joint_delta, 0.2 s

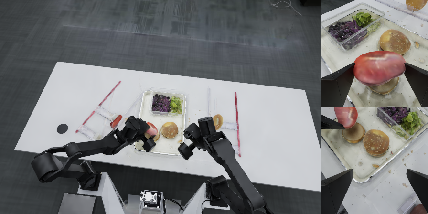R joints 24 55 39 -42 -12 -21, 210 -157 139, 38 40 -83, 74 -67 2, 85. L joints -46 81 26 17 -1 2, 253 35 84, 56 -55 -62, -72 -69 -4, 74. Camera -91 -36 999, 46 3 -89, 9 -100 2

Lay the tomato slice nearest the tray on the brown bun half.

R500500500500500500501 L499497488522514472498
